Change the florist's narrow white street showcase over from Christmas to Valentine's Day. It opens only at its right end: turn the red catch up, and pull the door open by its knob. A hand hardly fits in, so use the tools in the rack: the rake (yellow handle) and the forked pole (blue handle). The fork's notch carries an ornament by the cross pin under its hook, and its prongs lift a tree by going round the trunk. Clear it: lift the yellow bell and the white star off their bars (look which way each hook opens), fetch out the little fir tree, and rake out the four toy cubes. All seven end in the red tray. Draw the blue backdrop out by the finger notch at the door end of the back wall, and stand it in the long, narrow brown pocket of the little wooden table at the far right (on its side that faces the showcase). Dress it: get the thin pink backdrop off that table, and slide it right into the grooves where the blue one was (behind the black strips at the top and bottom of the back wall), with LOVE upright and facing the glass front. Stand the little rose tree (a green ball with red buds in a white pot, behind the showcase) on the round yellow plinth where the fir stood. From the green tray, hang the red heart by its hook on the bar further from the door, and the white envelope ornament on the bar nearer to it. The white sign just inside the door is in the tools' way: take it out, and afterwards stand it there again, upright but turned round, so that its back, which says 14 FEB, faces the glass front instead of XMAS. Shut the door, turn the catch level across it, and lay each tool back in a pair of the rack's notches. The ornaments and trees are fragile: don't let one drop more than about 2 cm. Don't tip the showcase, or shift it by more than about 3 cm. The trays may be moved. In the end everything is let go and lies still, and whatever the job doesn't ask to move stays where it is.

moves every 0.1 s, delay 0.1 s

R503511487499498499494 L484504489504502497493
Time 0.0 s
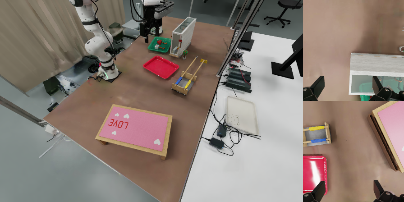C554 R500589419503600501438503422087e401548482 L637607641495600498455496411087e540550707

R507522475498497497494 L468507477508504494493
R510533461497495495489 L445512462514507490485
R511541452497494495494 L429514452518509486490
R511543449497493494489 L420514448520510483482
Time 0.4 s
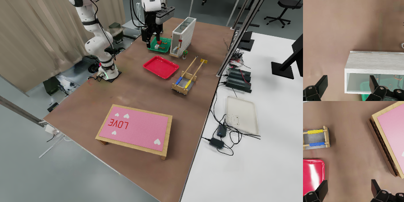C554 R502595412505600499439503421078e402548481 L628610633498600506450504413074e538550705

R512543450497492494494 L419515450520510482490
R513542452497492493489 L421515454519510482482
R514541453498492493494 L424516458519509482490
R515540454498492493488 L426517459518509482482
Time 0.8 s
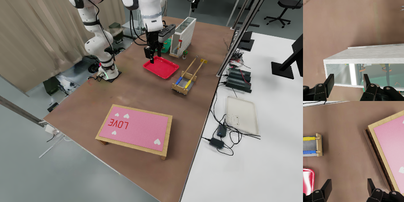C554 R505608397510599496444502417065e406549477 L602615614516596525443529424053e531550699

R515539453498492493494 L428519456517510481490
R516539452497492492489 L428522453516510481481
R516540451497492492494 L428522450515511481489
R515540451497492493487 L428523446514512480480
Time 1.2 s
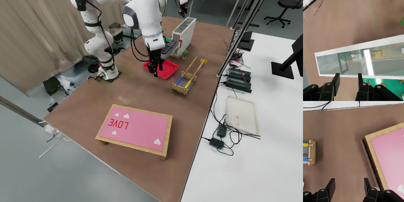C554 R510622381518598494451503413052e412552470 L575623600539583539441555441027e528554688

R515540451497492493492 L429524443513512479489
R516539450497492493487 L430527440513513477478
R518538448496492493494 L431531438513513476487
R519537446496492493488 L433538438513514473485
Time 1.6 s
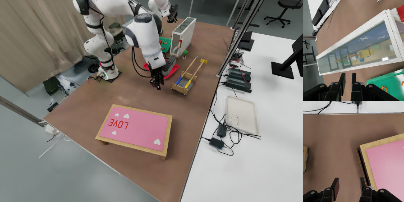C554 R513636368524597493457504410036e419557463 L553630584564565540448576461005e522565670

R520537445496492492494 L436545438513515471495
R521537445496492492488 L457558440514515466500
R521537445496492492492 L476567442516515463500
R522537445496492492487 L507564453516512467500
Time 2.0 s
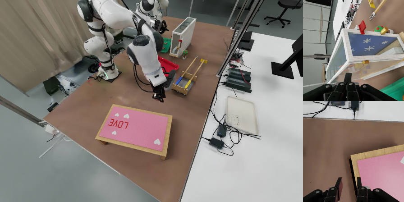C554 R517649354530595491463503407024e425564454 L537647566589534531470594482000e510587651

R523537444496492492493 L530556464514508472500
R524537444496492492489 L539536477510503480500
R524537443495492492494 L540517484507501486500
R524536444495492492489 L529503487504500492500
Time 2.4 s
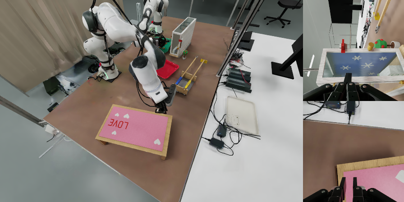C554 R521661340536593491469503405011e430575443 L546665560596505526495600498000e503608643

R524535444495492492494 L518498488502501495500
R523529451496493492492 L510497489501502497500
R521523457496494492500 L507498490501502498500
R518515466497495493495 L504498491
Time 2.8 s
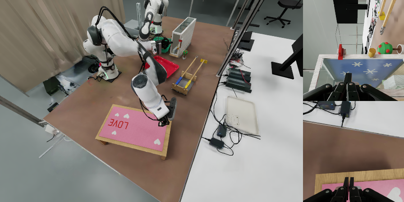C554 R524672328540591490475501403002e434587434 L551666559597501526499600499000e504612642

R516508473497496494500 L503498492
R514503480498497495500 L502497493
R513500485499497496500 L502497493
R511498490499497496500 L501496493
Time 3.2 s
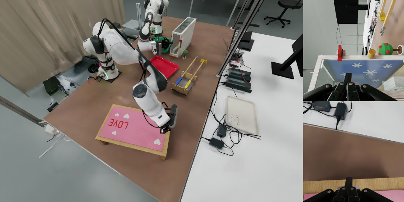C554 R527676322543590489476499403001e435596429 L552666558597501526500600499000e504612642

R508497494500497497500 L501497494
R506496496500497497500 L501499496
R505495498501497497500 L500500498
R504495499501498498500
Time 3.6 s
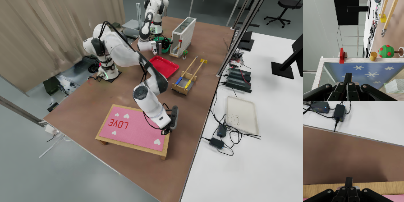C554 R528677320544589488476499403001e435598428 L552665557597500525500600500000e504612642

R504496499501498498500
R503497499
R503498499
hold
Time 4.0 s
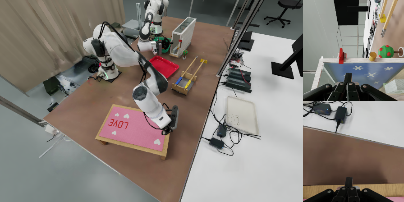C554 R529675320545589490478500403001e435599428 L552665557597500525500600500000e504613641

hold
hold
hold
hold
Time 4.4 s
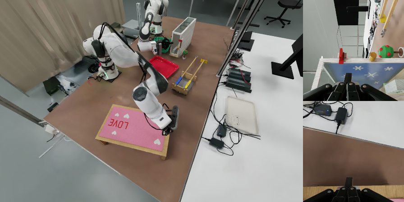C554 R529675320546588490478500402001e435600427 L552665557597500525500600500000e504613641

hold
R497506499 L512499497
R494513498 L524499494
R493519496 L533499492
R492522495 L538500492
R494516495 L532496494
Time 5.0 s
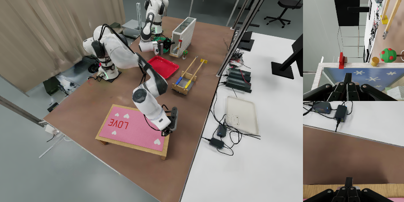C554 R528679320545589491478501402001e435601427 L557665555597499525501600500000e506613641

R497509496 L524492495
R499504497 L514487496
R499503497 L507482497
R498504498 L504479498
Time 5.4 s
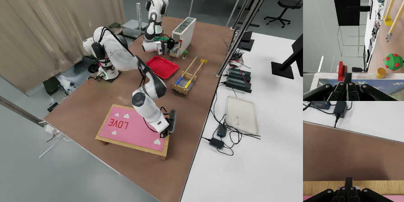C554 R526682320545589492479502402001e435602426 L565663554597499526501600500000e509613641

R496506498 L505477498
R495508499 L507478498
R494508500 L510479497
R491507501 L514484496
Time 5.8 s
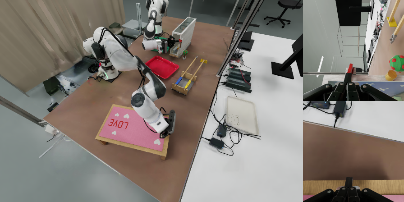C554 R525684319545589492479501402001e434602426 L565657553597500526500600500000e509611641

R489506502 L518489494
R485504503 L516493496
R480502505 L514496498
R476502507 L511499501
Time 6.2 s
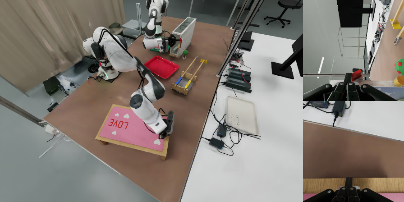C554 R524685318546588491479501402000e434602425 L567655551597500525501600500000e509610641

R472502509 L509500501
R471502511 L494503502
R471502512 L480507502
R471502513 L471520503501500500514
